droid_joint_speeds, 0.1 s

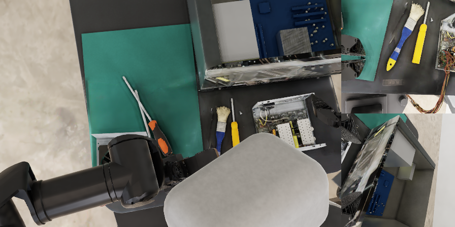R joints 59 -8 -47 -159 -29 44 33, 260 -335 252, 77 22 -60, 26 -96 -2, 92. L joints -48 37 -94 -127 50 67 9, 178 -6 24, -1 -37 -93, -100 0 1, 4. Camera 151 62 1157, 16 -5 -99, -32 -95 0

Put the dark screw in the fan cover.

[0.00, 0.00, 0.00, 0.00, 0.00, 0.00, 0.00, 0.00, -0.07, 0.17, 0.25, -0.36, 0.33, 0.28, 0.10, 1.00]
